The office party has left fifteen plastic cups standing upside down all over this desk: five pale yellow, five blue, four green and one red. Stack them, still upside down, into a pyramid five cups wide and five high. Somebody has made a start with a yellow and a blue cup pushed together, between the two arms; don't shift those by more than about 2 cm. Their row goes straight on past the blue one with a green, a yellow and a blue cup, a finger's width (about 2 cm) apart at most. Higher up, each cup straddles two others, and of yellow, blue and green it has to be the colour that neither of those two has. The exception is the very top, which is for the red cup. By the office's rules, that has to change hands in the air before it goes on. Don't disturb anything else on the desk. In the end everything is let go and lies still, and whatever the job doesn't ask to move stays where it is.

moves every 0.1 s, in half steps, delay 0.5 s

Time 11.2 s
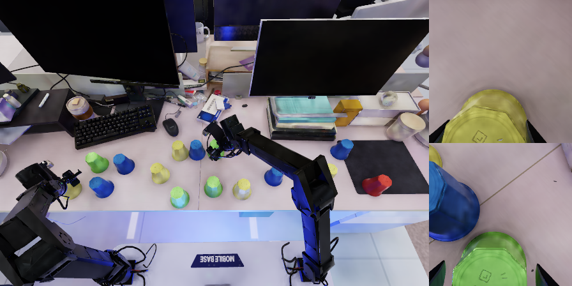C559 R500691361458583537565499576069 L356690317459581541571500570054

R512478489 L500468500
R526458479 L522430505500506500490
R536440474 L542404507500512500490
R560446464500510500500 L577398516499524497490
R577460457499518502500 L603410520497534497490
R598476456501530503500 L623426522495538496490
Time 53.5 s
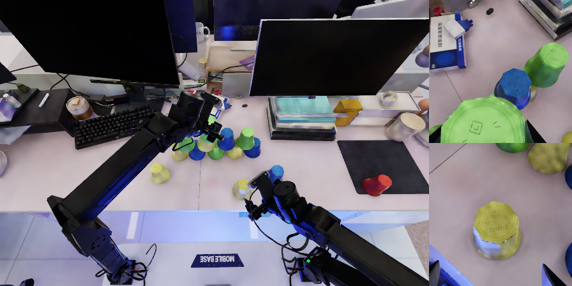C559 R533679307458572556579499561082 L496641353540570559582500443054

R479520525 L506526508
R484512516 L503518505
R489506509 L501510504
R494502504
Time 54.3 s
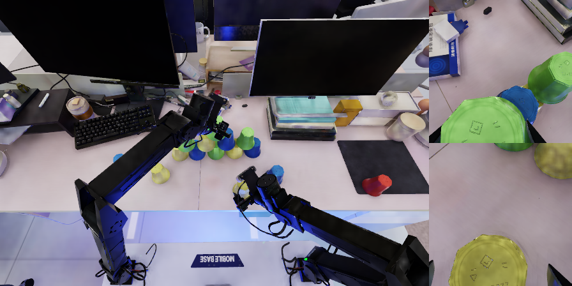C559 R526691316459572556580499560087 L502651360540571558582500443054

hold
L500496500
L500496500
L500496500
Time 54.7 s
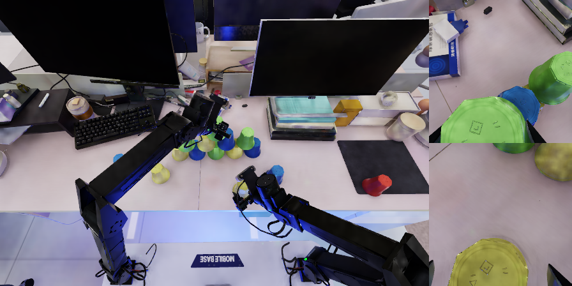C559 R525691317459572556580499560087 L502652360540571558583500444054

L500494500
L500494500
L500496500
L500496500
R500500500500500500460 L500496500503500499518
R500500500500500500460 L500496500503500499518
R500502500500500500466 L500494500502500501513
R500502500500500500485 L500492500
R500500500500500500487 L498494499
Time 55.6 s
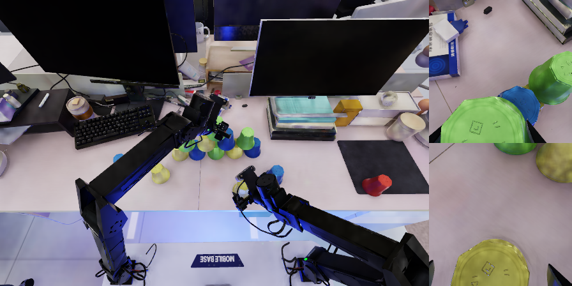C559 R525691317458572556580499561087 L502652360540571558583500444054

R501500498500500500487
R501500498500500500487
R500492500 L493488489
R502484501 L485478481
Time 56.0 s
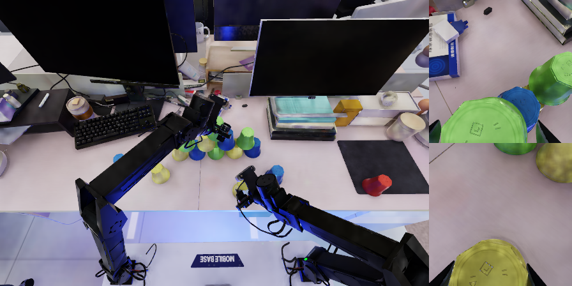C559 R525691317458572556580499561053 L502652361540570559583500444071

R501460503 L475460467
R501442503 L467452458
R504424520 L441472456497490501500
R509416537499498497490 L417496457497482501500
R511414552499496497490 L390526463497472501500
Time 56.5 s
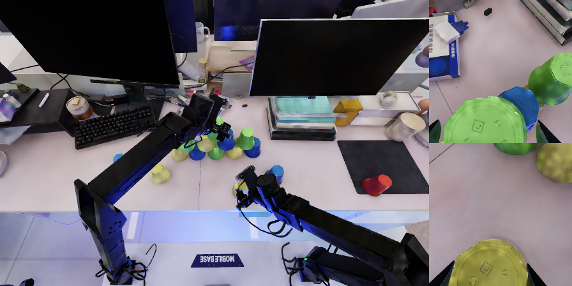C559 R525690317458572556580499561053 L501650360540570559583500444071

R510420560497494497490 L378538469500468500500
R511426564497492497490 L374542472503464499500
R511424564496492499490 L378542476503464499500
R508424561498492499490 L378544476503466499500
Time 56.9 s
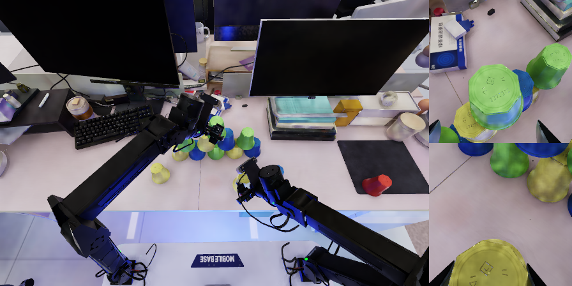C559 R525677320458571557580499560053 L493643352539570560584500445071

R508424559498492499490 L376546475503466499500
R506436552496494499490 L376546473502466501500
R506446546496494499490 L376546475502466501500
R499464535496496499490 L376548475502466501500
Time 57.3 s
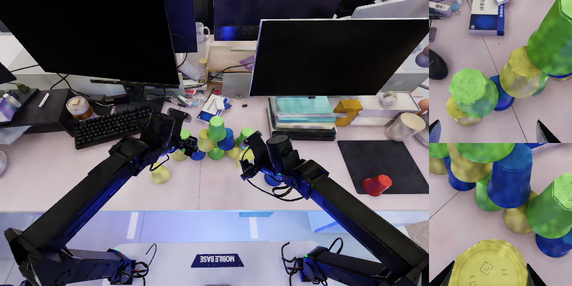C559 R527660334457571556579499562053 L470651344526571566593500463071

R495476530 L378548474502466501500
R492490518 L383546473502470501500
R495498509 L386546476502472501500
L406542485502478501500
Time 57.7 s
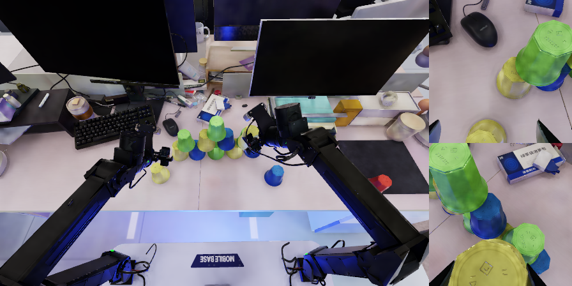C559 R529645347455571555577499564053 L446660338510571570599500485071

L425538493502482501500
L453528504503490499500
L474524510
L493512510
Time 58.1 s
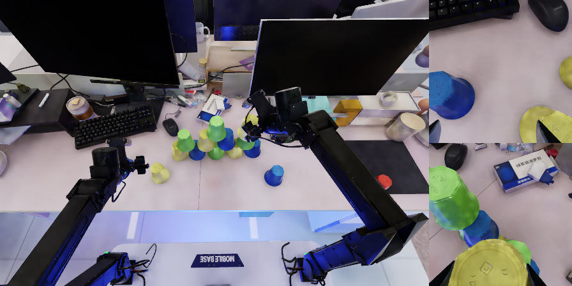C559 R528641353455572554576499565053 L419671331491570570599501512071

L499506504
hold
L500504500
L500504500
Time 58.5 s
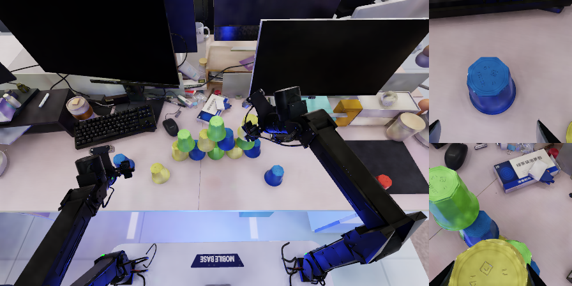C559 R528641353455572553576499565053 L408676330485570570598500521071

L500504500
hold
hold
hold
